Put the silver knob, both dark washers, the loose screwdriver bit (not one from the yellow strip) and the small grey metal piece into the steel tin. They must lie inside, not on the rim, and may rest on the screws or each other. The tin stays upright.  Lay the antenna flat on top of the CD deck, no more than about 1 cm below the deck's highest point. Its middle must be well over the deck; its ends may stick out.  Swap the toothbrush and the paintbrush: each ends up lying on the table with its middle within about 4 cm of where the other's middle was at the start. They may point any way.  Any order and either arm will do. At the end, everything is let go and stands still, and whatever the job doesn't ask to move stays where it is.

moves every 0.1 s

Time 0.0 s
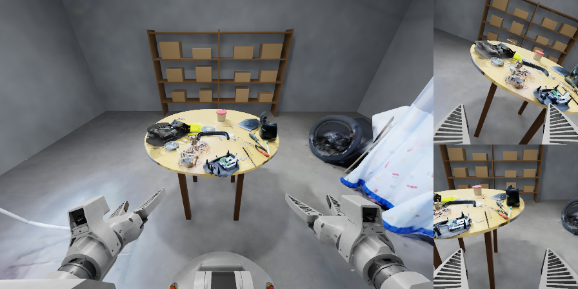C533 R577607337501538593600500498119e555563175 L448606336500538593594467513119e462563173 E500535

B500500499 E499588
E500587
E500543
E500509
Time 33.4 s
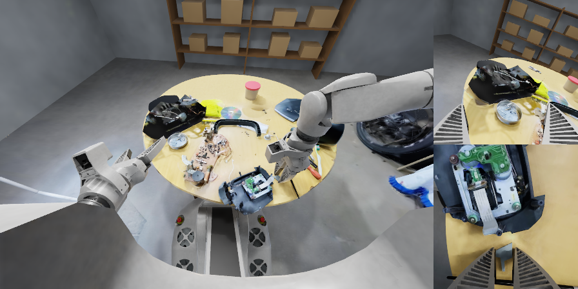C550 R559641329500600500481500598026e623525291 L440599338501538593594467512119e454555175 E500550

R500500500500500500495
R500500500500500500495
R500500500500500500495
R500500500500500499495
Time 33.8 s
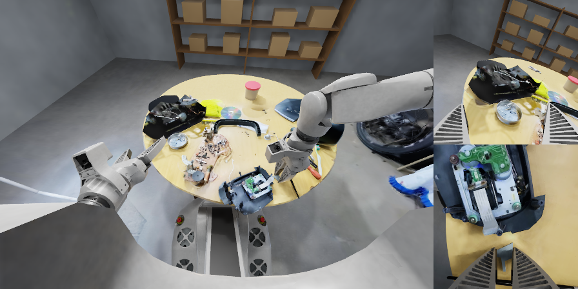C550 R559641329500600500481500598023e623525291 L440599338501538593594467512119e454555175 E500550

R500500500500500500495
R500500500499500500495
R500500500500500500509
hold
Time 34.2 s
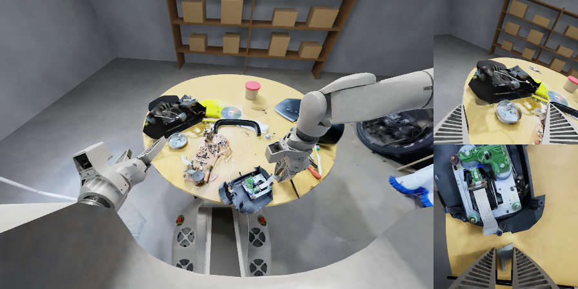C550 R558641329500600500481500598023e623525291 L440599338501538593594467512119e454555175 E500550

hold
hold
hold
R501491501
R500482501
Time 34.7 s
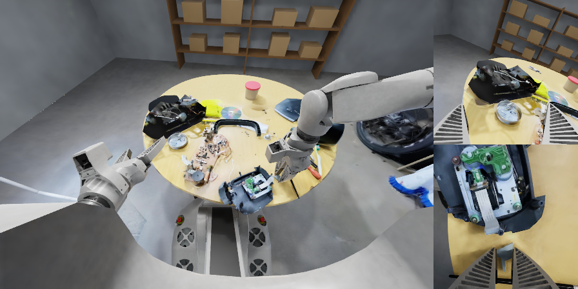C550 R559639329500600500481500598023e623524291 L440599338501538593594467512119e454555175 E500550

R499466502
R498455502
R483461511
R469471519502499501500
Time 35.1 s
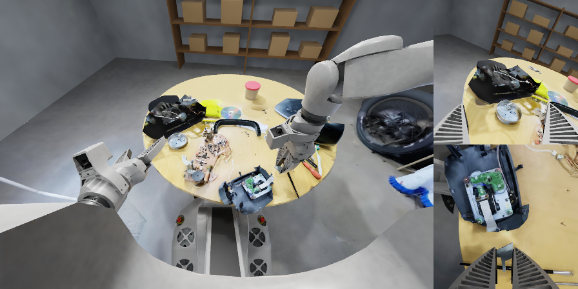C550 R554624331499600501481499598023e621519294 L440599338501538593594467512119e454555175 E500550

R454483523503495501500
R442488526503494501500
R436491527503493502500
R435491526504492502500
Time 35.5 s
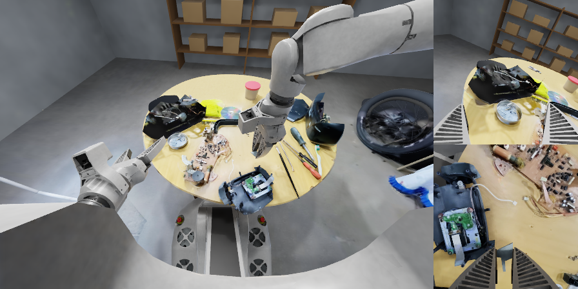C550 R531617343496600507474492596023e606517311 L440599338501538593594467512119e454555175 E500550

R434491526505492503500
R433492527505491503500
R432496527505491503500
R430496529505491503500
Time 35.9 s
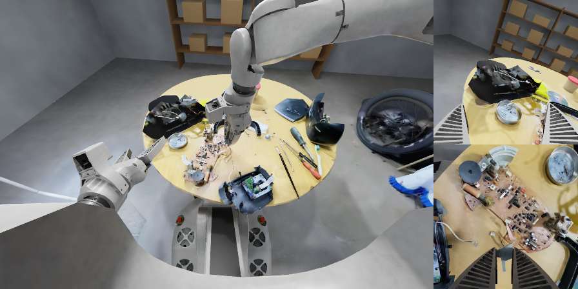C550 R505614356491599514464484592023e587518323 L440599338501538593594467512119e454555175 E500550

R429498529505491503500
R428499528506490504500
R429500527505491504500
R429501527505492503500
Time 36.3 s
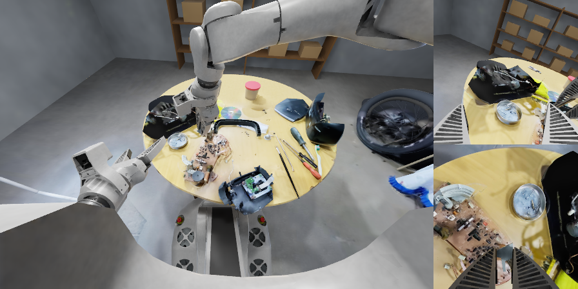C550 R479614369485597521455474586023e567520328 L440599338501538593594467512119e454555175 E500550

R430507526504492503500
R431513524503492503500
R447529518502495501500
R461541510501496500500e460537488
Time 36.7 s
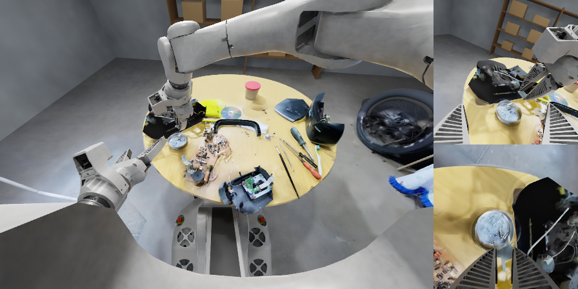C550 R456621380481595525449468580023e548527326 L440599338501538593594467512119e454555175 E500550

R478543501e477536490
R491541493
R497530496
R498521497
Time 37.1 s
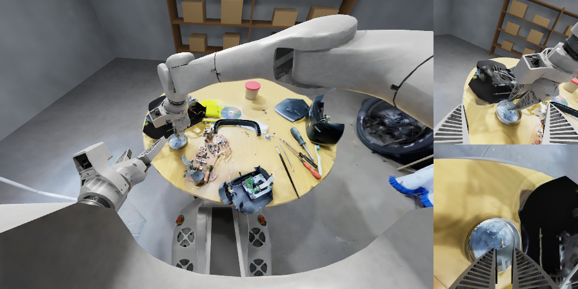C550 R452634380480595524448469580023e543537323 L440599338501538593594467512119e454555175 E500550

R497511498
R498505499
R498501500
R498501500
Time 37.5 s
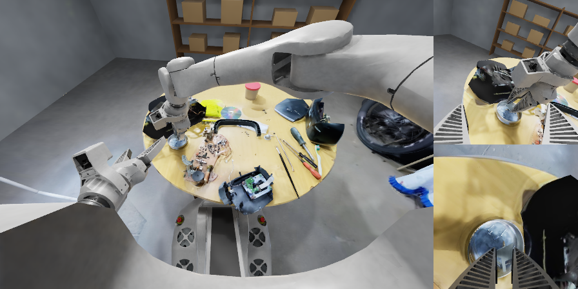C550 R452636380480595524448469580023e542539323 L440599338501538593594467512119e454555175 E500550

R498501500
R498501499
hold
hold
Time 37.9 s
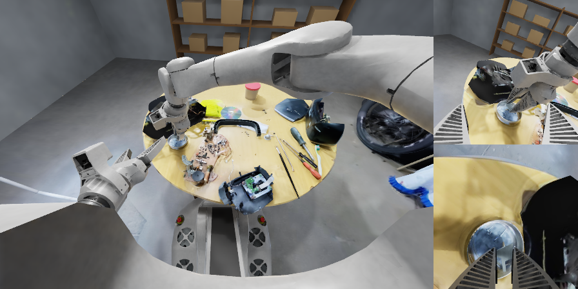C550 R452636380480595524448469580023e542539323 L440599338501538593594467512119e454555175 E500550

R500500500500500501514
R500500500500500501509
hold
hold
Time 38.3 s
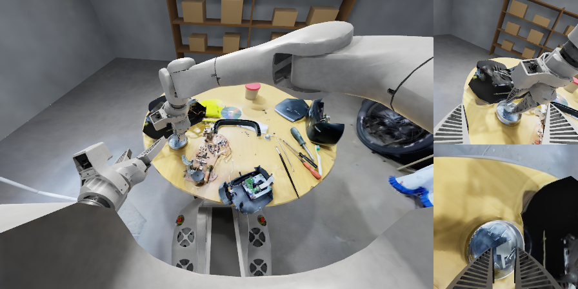C550 R452636380480595524448469579033e543538323 L440599338501538593594467512119e454555175 E500550

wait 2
R500492500
R500484500
R510469502499499499495
R520459502499498498495
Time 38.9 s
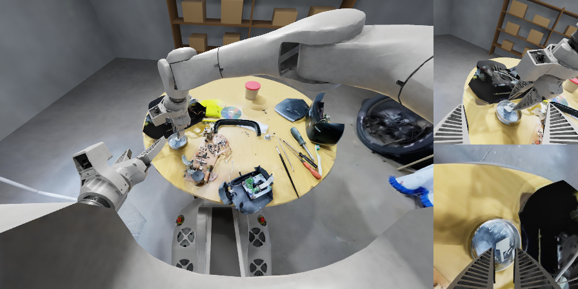C550 R454628379480595523447470579029e546534325 L440599338501538593594467512119e454555175 E500550

R534454506500495497495
R546454507499493497495
R559469509498491496495
R568486510498490496495
